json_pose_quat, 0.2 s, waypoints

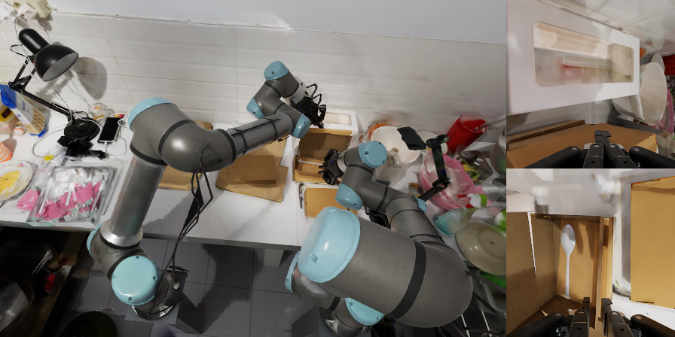R 461 -239 143, 41 24 -88, -91 6 -41, 16. L 629 -230 207, -4 -67 -74, -5 -74 67, 1. Camera -165 -1 1015, 57 2 -82, 7 -100 2
{"right": {"position": [0.461, -0.239, 0.143], "rotation": [0.235, -0.683, 0.689, -0.062], "gripper": 0.016}, "left": {"position": [0.629, -0.230, 0.207], "rotation": [0.358, 0.933, -0.028, -0.010], "gripper": 0.001}}

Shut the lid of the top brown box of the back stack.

{"right": {"position": [0.440, -0.241, 0.142], "rotation": [0.235, -0.683, 0.689, -0.061]}, "left": {"position": [0.611, -0.242, 0.204], "rotation": [0.359, 0.933, -0.027, -0.013], "gripper": 0.000}}
